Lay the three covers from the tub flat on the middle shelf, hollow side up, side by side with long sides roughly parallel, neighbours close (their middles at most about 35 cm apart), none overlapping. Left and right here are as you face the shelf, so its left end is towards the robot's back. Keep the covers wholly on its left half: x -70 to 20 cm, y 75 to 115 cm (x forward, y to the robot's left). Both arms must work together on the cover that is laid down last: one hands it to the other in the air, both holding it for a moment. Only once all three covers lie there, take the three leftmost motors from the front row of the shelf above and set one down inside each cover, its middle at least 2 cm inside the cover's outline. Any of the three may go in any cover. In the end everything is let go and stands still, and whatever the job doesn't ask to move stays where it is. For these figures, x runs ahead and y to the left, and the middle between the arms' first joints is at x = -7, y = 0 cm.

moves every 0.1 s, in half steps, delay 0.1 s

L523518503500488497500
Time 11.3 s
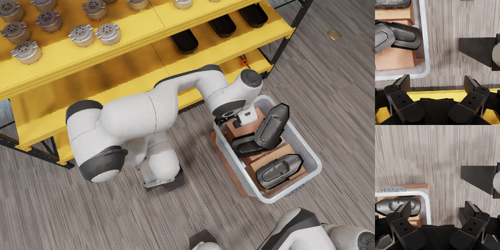C568 R601721231501600498411500455085e494637180 L544725343497600500409498458085e440636292

L548536506499478496500
L544538504499484496500
L542534506499484496500
L545530506499478493500
L557546506497478494500
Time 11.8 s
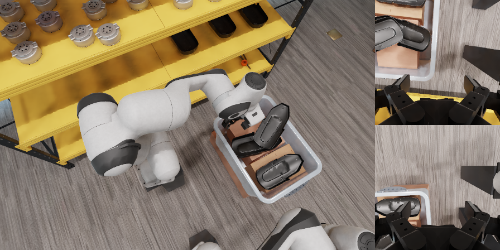C568 R601721231501600498411500455085e494637180 L554732344502600499417501444085e450632296

L561552507497478497500
L559542509497476494500
L557540509499478493500
L535528504499486496500
L537532503500486497500
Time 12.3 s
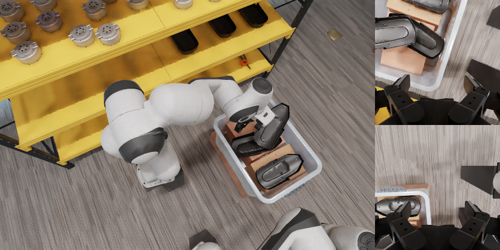C568 R601721231501600498411500455085e494637180 L568744346507600498430503428085e466629303

L547532504499480496500
L559548506499478493500
L538536504499486496500
L537528506499486496500
L544530504499478496500
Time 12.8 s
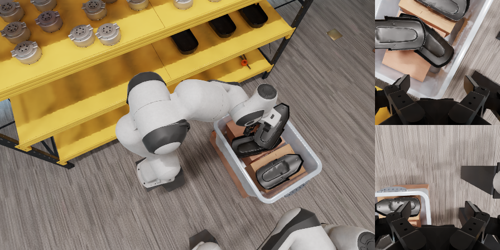C568 R601721231501600498411500455085e494637180 L578753347511599498443505418085e480629309

L559548506497476494500
L559554506499476493493
L555544507499474493493
L548538503499478493495
L551542503499476493495
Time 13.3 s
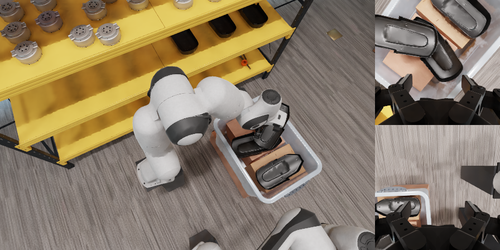C568 R601721231501600498411500455085e494637180 L592764348517598499463506407078e494633316

L554544506500472492495
L541536504500480494500
L542536503500476494495
L548536503500468492495
L535528499500482494500
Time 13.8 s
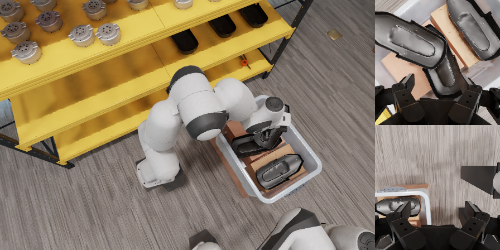C568 R601721231501600498411500455085e494637180 L603773349523597503487506401070e507639320

L531532497500480494495
L534528506500468492495
L547540496504466490490
L544544490504466490494
L537532494504464490490
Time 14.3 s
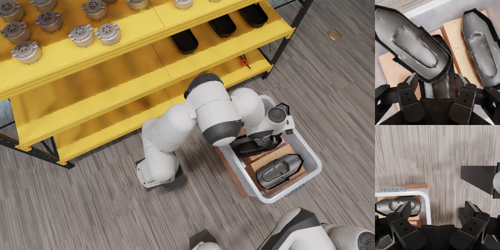C568 R601721231501600498411500455085e494637180 L613782348529595511514507401059e519646318

L530528496503464489495
L528530492504466490491
L527530487506466489495
L524526487506464489489
L521526484506464489494
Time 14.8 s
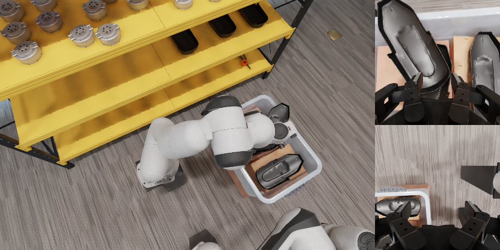C568 R601721231501600498411500455085e494637180 L621790345532592524547506412046e530655303

L516528484507466490489
L518526482509466492495
L511514489506480494500
L507510490504484496500
L503510497504478493500
